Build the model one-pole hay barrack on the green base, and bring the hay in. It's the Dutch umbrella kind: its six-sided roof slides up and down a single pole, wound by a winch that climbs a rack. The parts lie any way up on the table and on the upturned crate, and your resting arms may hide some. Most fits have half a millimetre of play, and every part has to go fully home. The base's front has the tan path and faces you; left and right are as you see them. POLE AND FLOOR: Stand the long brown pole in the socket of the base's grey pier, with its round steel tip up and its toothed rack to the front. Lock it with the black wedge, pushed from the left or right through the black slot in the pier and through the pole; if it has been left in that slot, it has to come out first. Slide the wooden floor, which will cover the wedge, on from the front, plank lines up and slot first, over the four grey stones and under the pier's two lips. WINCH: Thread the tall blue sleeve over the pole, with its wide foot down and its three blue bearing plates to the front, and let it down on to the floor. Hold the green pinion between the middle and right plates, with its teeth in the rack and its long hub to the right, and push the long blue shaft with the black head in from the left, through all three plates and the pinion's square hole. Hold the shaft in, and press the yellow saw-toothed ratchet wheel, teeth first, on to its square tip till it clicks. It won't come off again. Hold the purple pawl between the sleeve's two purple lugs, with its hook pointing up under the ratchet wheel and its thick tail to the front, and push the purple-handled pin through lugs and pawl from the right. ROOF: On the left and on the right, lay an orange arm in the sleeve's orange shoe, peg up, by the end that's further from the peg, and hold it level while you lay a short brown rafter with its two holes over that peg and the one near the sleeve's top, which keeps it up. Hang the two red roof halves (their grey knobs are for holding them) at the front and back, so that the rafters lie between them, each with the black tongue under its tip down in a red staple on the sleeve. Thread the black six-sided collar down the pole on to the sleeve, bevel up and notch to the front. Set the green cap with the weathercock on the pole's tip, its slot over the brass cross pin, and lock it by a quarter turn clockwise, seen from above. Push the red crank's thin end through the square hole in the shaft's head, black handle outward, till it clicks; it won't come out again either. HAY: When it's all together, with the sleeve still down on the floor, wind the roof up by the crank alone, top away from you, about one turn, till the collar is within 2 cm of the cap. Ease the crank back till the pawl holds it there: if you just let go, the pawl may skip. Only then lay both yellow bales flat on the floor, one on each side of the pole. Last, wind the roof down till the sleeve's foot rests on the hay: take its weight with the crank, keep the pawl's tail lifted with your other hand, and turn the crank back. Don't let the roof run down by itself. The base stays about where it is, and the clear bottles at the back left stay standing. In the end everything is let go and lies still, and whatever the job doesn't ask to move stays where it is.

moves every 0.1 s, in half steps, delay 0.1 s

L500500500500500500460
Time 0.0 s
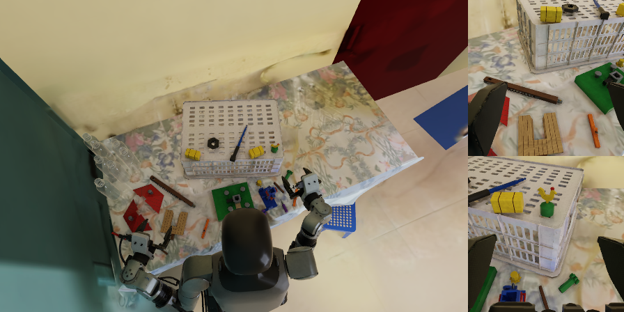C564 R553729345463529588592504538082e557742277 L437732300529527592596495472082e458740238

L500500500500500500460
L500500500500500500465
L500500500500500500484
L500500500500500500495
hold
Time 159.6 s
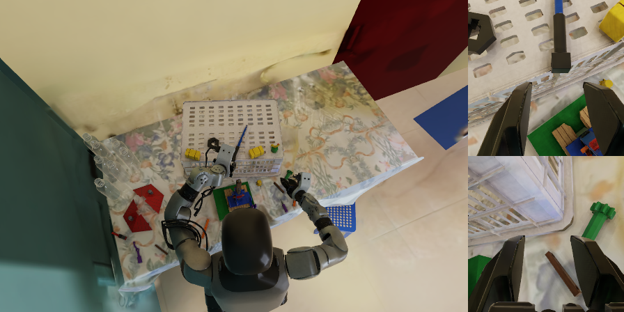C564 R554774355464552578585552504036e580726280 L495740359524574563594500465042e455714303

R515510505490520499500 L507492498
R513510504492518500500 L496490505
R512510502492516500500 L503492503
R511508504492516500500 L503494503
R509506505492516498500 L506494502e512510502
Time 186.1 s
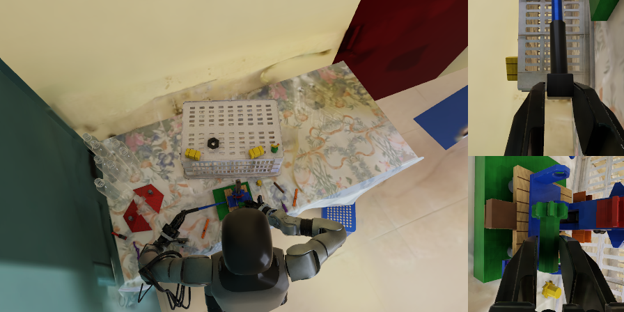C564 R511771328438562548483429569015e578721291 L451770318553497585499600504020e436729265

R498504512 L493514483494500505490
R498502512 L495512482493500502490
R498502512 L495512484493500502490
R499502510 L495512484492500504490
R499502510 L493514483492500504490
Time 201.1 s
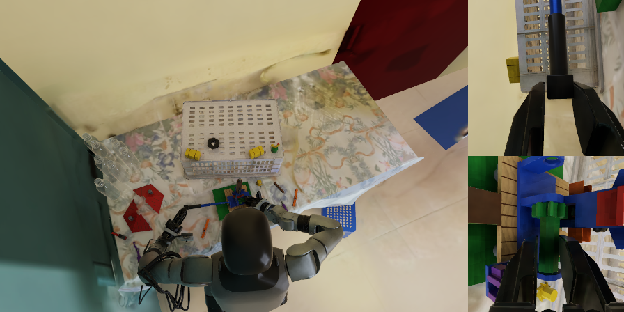C564 R511772332438562549483429569015e576721292 L453769323548498588493600507020e436728263

L515518473491496495490
L517518474491496495490
L517518472491496495490
L519518472489496495490
L519520472489496495490
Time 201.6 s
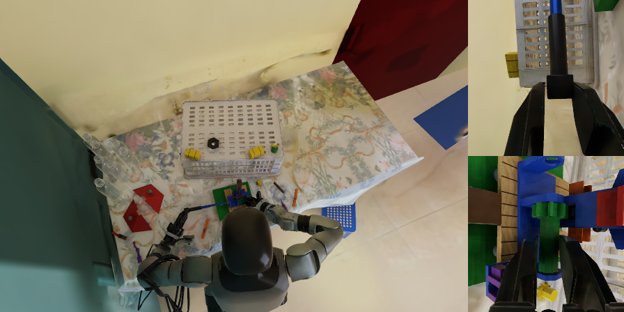C564 R511772332438562549483429569015e576721292 L453769320542498591494600505020e436728260

L519520472489498495490
L521518473491498495490
L525520474489498495490
L530518478491500495490
L536518484491504495490
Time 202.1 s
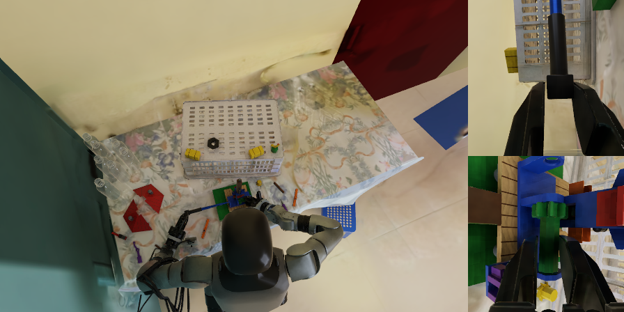C564 R511772332438562549483429569015e576721292 L454770318537498593494600504020e436727258

L544518486491506495490
L550518486490508493490
L557516484488510492490
L564516482488512490490
L570516482490514486490
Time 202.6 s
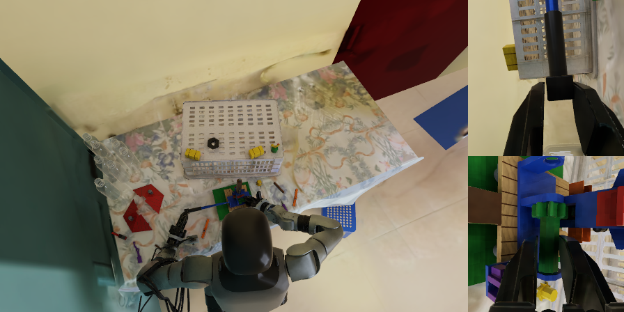C564 R511772332438562549483429569015e576721292 L453770320532500595488599504021e436728257

L577514482491516482490
L584512480491518482490
L586510480491520482490
R495500496 L582508477493520481490
R493500496 L587508477494522479490
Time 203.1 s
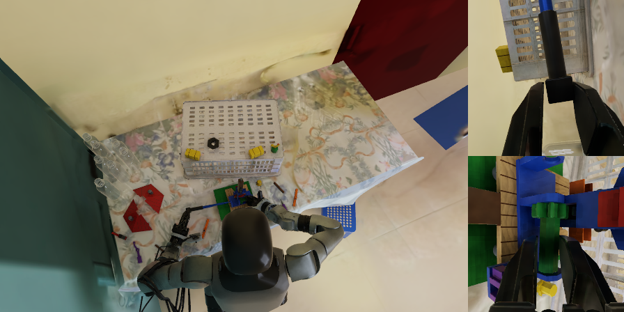C564 R512772333440563550483429568015e576721292 L455771322529503596485599501022e436728257

R491498495 L589506477494522479490
R490498493 L591506478494524479490
R488498492 L593504477494524477490
R486498491499494504490 L593504477494526477490
R484498491499494504490 L595500477494526477490
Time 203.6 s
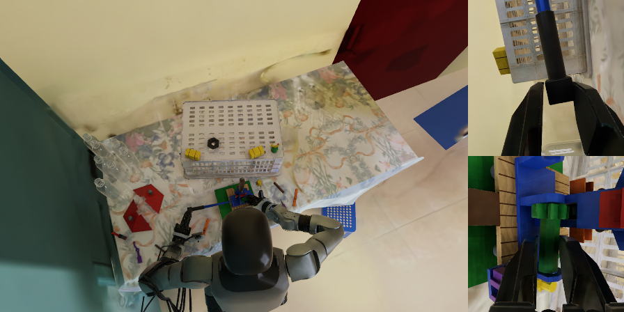C564 R513773334441563551483429568015e576721292 L456772322527504596484599500022e437729257

R485496489499494504490 L596500475495526475490
R483496488497494503490 L598498476496526474490
R483496488496494505490 L600498474498528474490
R481496488496494505490 L600496474498528474490
R477496487498494506490 L602496475498528474490
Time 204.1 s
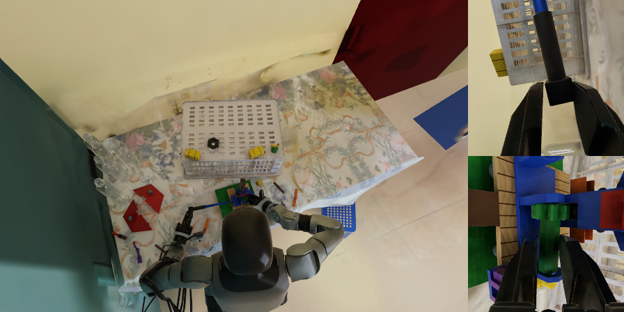C564 R514773334442564551483429568015e576721292 L457773323526505596483598499023e438730257

R478496485498492508490 L602496475498528474490
R478496485498492508490 L604496474498528472490
R476496484498492508490 L606492474498530472490
R474496483498492508490 L608492477498530472490
R474496482496492507490 L610490476498530472490
